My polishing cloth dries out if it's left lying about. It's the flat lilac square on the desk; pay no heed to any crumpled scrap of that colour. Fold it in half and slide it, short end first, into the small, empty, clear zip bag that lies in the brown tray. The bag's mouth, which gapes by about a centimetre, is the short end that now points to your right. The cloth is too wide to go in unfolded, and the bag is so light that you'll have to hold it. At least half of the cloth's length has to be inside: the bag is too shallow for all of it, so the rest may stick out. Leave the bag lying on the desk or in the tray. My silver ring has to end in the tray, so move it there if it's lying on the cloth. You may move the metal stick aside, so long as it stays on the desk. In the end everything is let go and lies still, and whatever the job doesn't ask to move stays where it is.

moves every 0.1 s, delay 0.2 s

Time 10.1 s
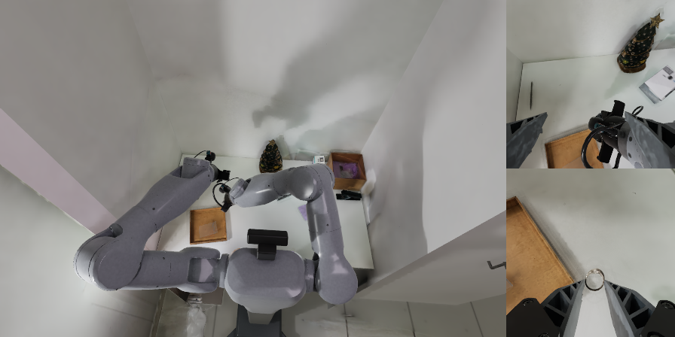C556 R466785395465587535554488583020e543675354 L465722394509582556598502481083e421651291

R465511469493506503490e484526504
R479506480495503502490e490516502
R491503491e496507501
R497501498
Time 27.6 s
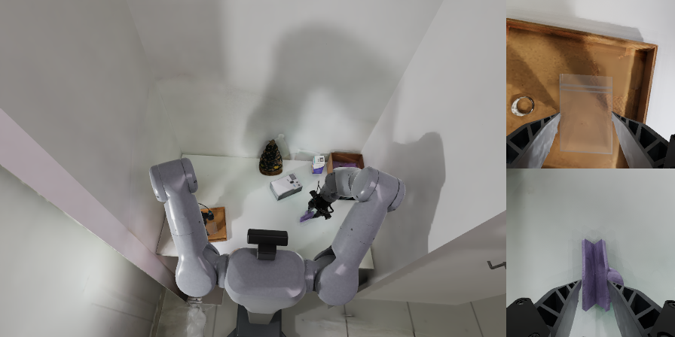C556 R566789377468594486463501593026e586665342 L448796364522597506528500404054e447657347

R499499502
hold
hold
hold
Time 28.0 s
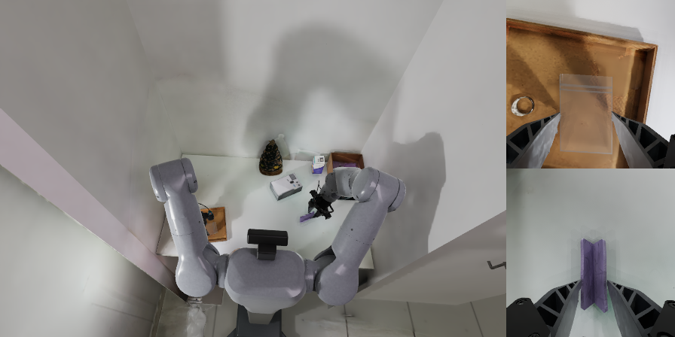C556 R566788378468594487463500593026e587665342 L448796364521597506528500404054e447657347

hold
hold
hold
hold
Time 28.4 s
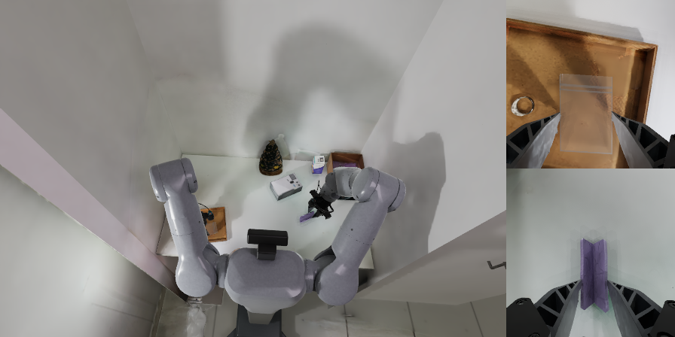C556 R566788378468594487463500593026e587665342 L448796364521597506528500404054e447657347

hold
hold
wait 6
R500501500500500500485
R500502500500500500485
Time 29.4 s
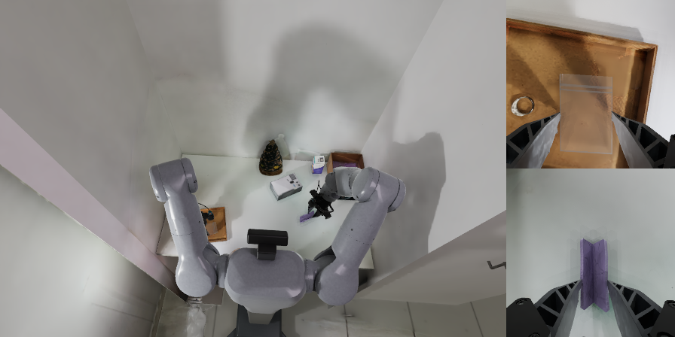C556 R566788378468594487463500593026e587665342 L448796364521597506528500404054e447657347

R500502499500500500491
R501502499
R501502499
R501502499
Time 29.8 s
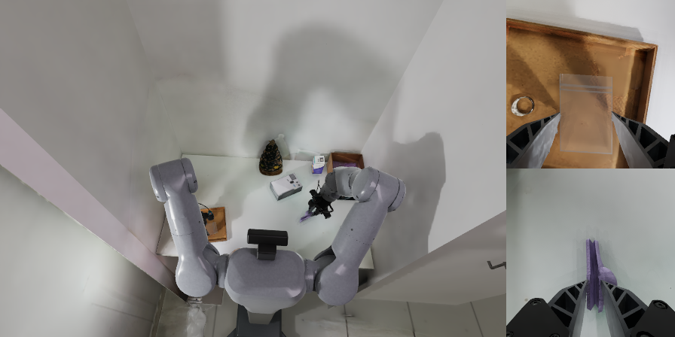C556 R565788378467594487463499593013e587665342 L448796364521597506528500404054e447657347

R501502499
R501502499
R501502499
R501502498
R501502498
R501502499
R501501499
R501501498
R502502496
R503502494
R504501493
R504501493
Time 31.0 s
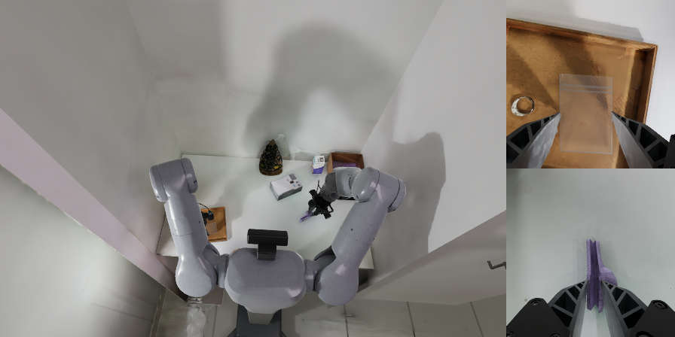C556 R565788378467594488462499593013e587665342 L448796364521597506528500404054e447657347

R504501493
R504501493
R504502494
R504501494
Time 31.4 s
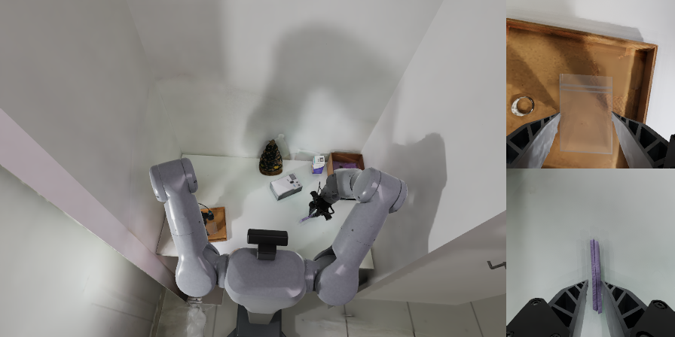C556 R566788377467594488463499593013e587664341 L448796364521597506528500404054e447657347

R505501493
R505501493
R504501494
R504501494
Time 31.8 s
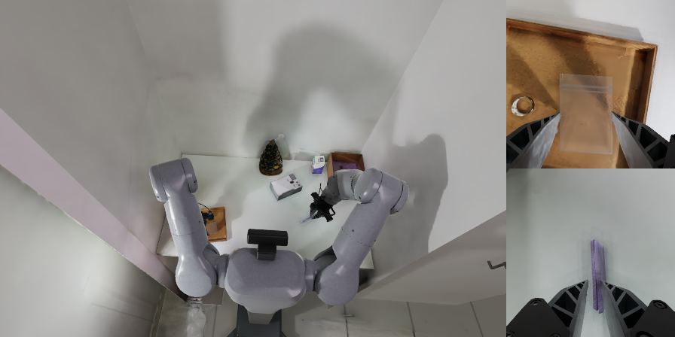C556 R567788375467594488463499593012e588663340 L448796364521597506528500404054e447657347

R503501494
R502500496
R502500498
R502500499
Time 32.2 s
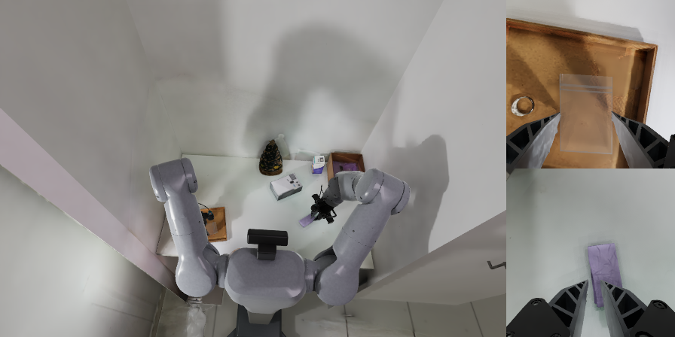C556 R567789373467594487463499593012e588663339 L448796364521597506528500404054e447657347

hold
hold
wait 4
R500503502498498503540 L500498500
R499506505497496506540 L500497500
